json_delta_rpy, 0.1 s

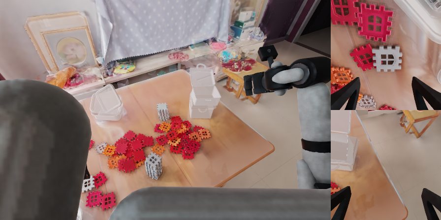R 546 -271 318, 73 -13 -68, 2 -98 21, 89. L 286 379 78, 10 -12 -99, -33 93 -15, 66. Base. Camera 63 61 681, 69 1 -72, 2 -100 0

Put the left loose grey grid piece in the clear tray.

{"left": {"position": {"x": 0.4, "y": 0.0, "z": -2.6}, "grip": 0.76}}
